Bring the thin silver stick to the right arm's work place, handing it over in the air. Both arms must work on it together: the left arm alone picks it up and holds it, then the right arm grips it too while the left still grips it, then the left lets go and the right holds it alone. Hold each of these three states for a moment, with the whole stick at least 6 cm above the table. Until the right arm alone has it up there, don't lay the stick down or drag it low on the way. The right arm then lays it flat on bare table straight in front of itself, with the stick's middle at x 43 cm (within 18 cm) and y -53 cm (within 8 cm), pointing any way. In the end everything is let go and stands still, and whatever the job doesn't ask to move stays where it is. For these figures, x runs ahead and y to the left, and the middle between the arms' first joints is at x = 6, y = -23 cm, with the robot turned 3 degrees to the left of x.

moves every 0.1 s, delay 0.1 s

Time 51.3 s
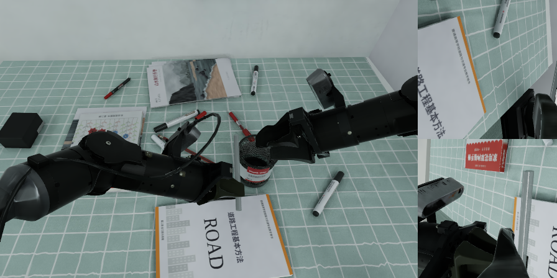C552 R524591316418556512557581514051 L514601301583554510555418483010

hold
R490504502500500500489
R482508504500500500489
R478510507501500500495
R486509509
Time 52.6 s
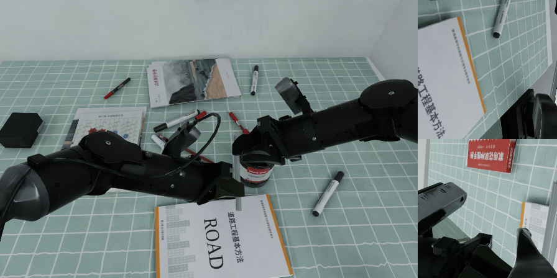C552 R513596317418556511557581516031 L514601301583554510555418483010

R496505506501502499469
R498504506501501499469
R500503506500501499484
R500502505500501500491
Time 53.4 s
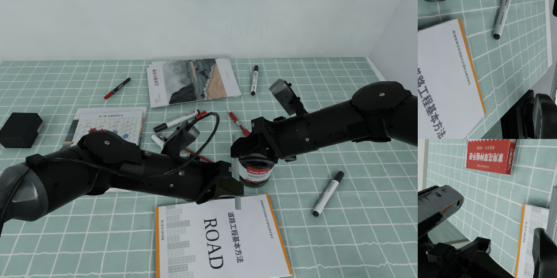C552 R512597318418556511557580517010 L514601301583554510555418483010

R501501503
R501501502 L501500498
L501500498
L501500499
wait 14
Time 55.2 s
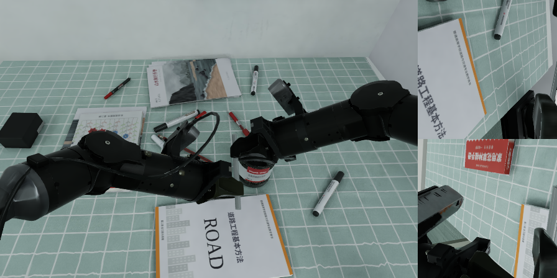C552 R511597318418557510558580516010 L514601301583554510555418483009

L501499499500501500532
L501499499500501500532
L500500501500500500523
R499499496 L496502509501496501505
R498499495 L495503510501496501500
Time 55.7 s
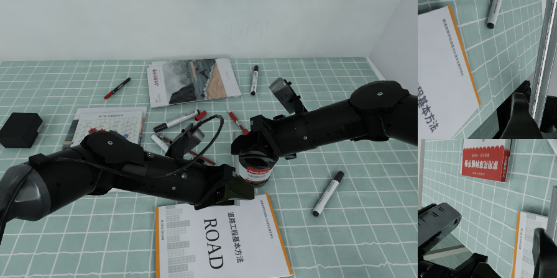C552 R512598320419557514559579516010 L515600298584553506553417482040

R498498495 L496503510501496501500
R499499495 L497502507501496501500
R499499497 L488495505
R499499498 L480489503
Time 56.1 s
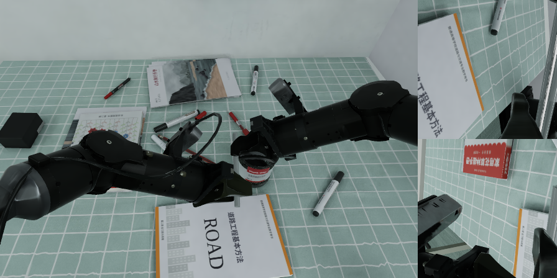C552 R512597319419557512558580516010 L514600301584554509555418482040

L466482500
L457478496
L456480494500501500500
L460484493
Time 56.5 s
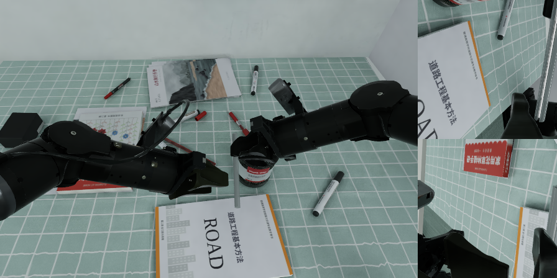C552 R512597319419557512558580516010 L503596303583555512556419483040

R510494501501500498491 L470489492500501500500
R519489503501500495491 L478492492
R540492510501501487491 L488494493
R558497517501502479491 L495496494
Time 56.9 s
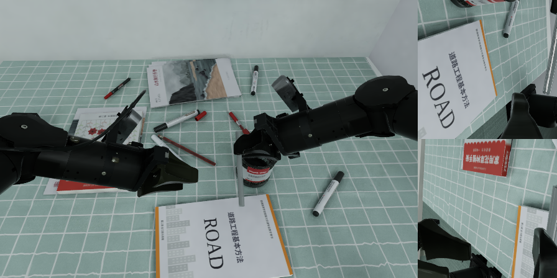C552 R514596319420559511560578516010 L493593302583555513556419484040

R572509524500505473491 L500497494
R579519527499507470491 L501497495
R581527529498508469491 L501497495
R581532529497509470491 L501497495
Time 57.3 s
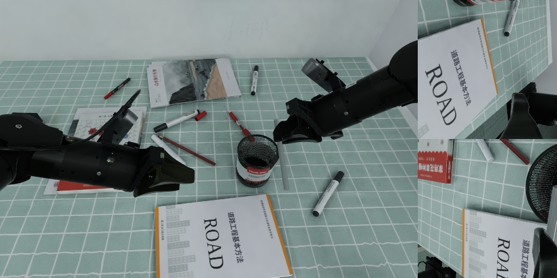C552 R535597328439578515579559514010 L492593302583555512556419484040

R581535529495509471491 L501497496
R581536528495508472491 L500498497
R580538526494507473491
R580540523494507474491
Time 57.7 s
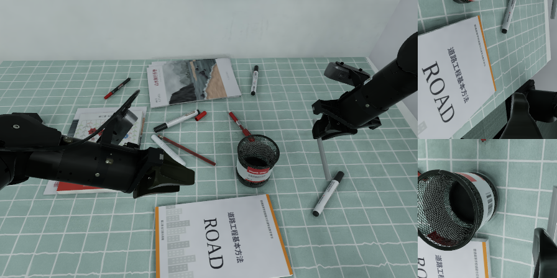C552 R560608337467593515594533506010 L492592301583555511556419483040

R577545520492506476491
R574550518491505478491
R561552513490503483491
R549551509491502488491
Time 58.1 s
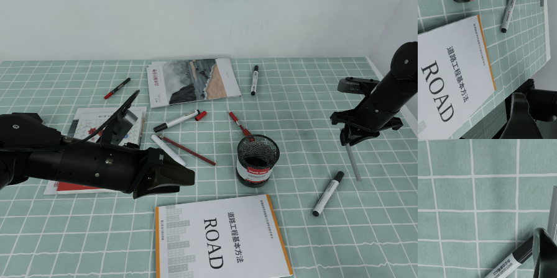C552 R582623343491599505600509499010 L492592300583555511556419483040

R533541506494501493491
R522532505496500496491
R514518504499500497491
R509508504
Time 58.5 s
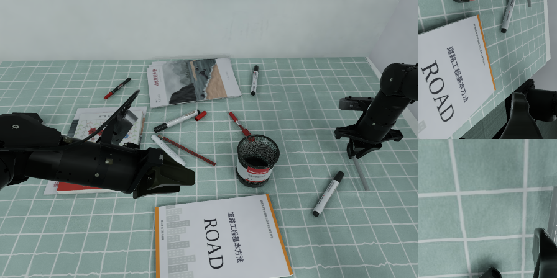C552 R591636344497600496600502497010 L492592300583555511556419483040

R507502504502499498491
R507501503
R507501503
R507501503
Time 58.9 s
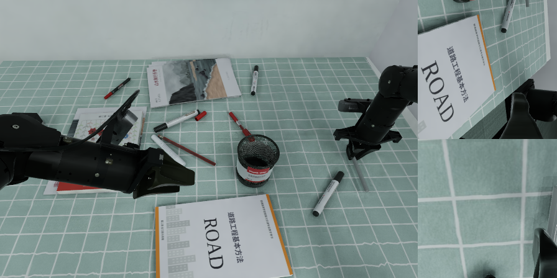C552 R592637344498600496600502497010 L492592300583555511556419483040

R506501502
R504501501
hold
hold
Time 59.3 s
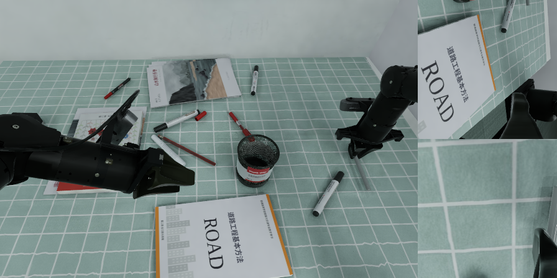C552 R593637345499600497600501498010 L492592300583555511556419483040

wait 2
R499503499
R500506499
R500508499
R500509499
R499510499
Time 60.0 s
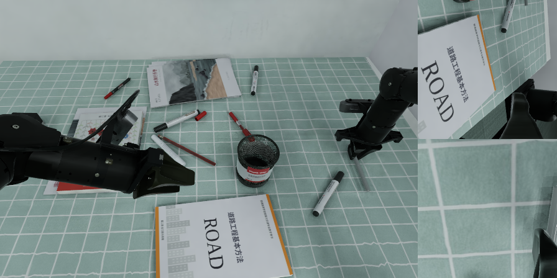C552 R593639345499600498600501498010 L492592300583555511556419483040

R499509499
R499509499
R499510499
R500500500
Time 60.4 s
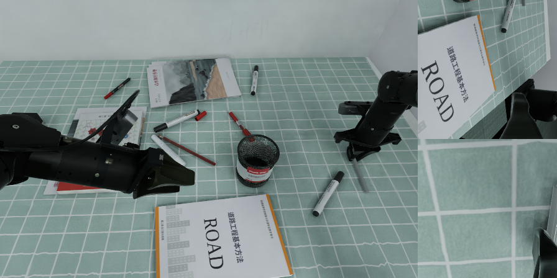C552 R594640345499600498600501498010 L492592300583555511556419483040

hold
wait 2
R500501499500500500521
R500501500500500500521
R500501499500500500516
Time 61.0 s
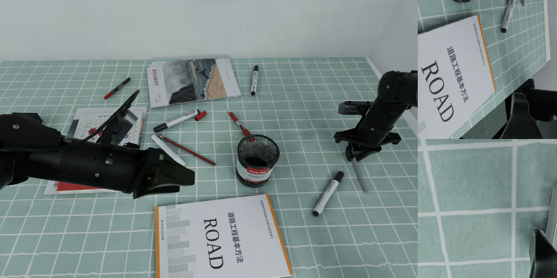C552 R594640346499600498600501498021 L492592300583555511556419483040

hold
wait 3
R500490500
R500479500
R500460499
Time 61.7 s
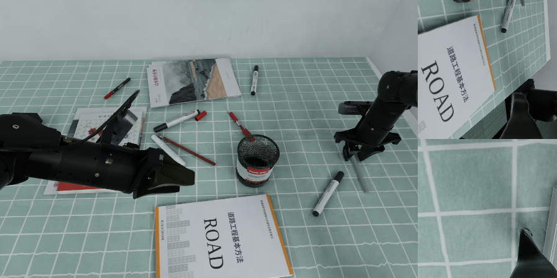C552 R594640346499600498600501498029 L492592300583555511556419483040

R500443501
R500452502
R499470501
R499486499
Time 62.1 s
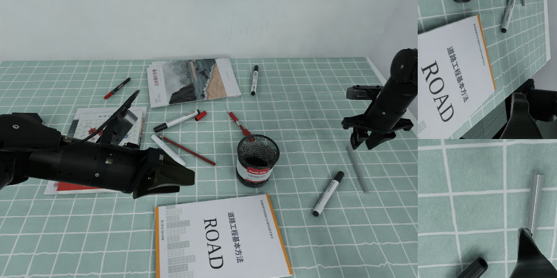C552 R594628346499600498600501498029 L492592300583555511556419483040

R499492499
R499492500
R499492500
R499492501
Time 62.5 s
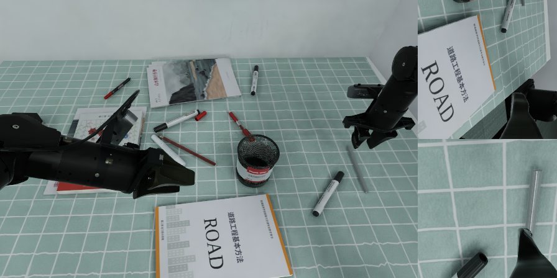C552 R594627346499600498600501498029 L492592300583555511556419483040

R499494501
R500497501
hold
hold
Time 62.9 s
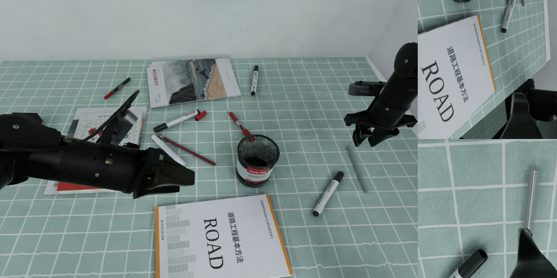C552 R594626346499600498600501498029 L492592300583555511556419483040

hold
hold
hold
hold
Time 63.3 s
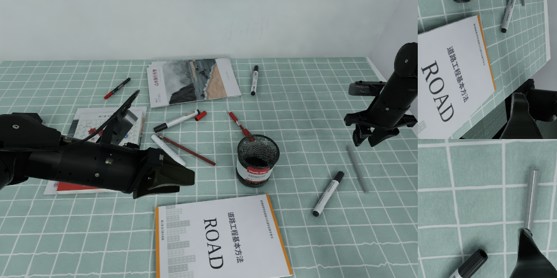C552 R594626346499600499600501498029 L492592300583555511556419483040

hold
hold
hold
hold
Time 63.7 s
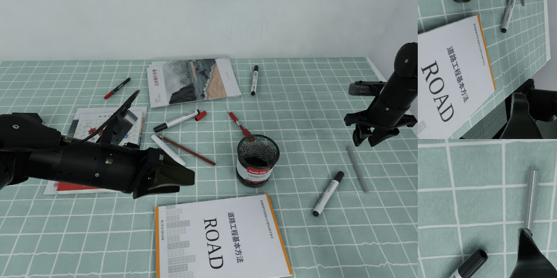C552 R594626346499600499600501498029 L492592300583555511556419483040

hold
hold
hold
hold
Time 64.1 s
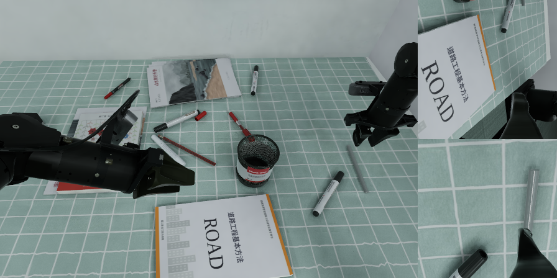C552 R594626346499600499600501498029 L492592300583555511556419483040

done
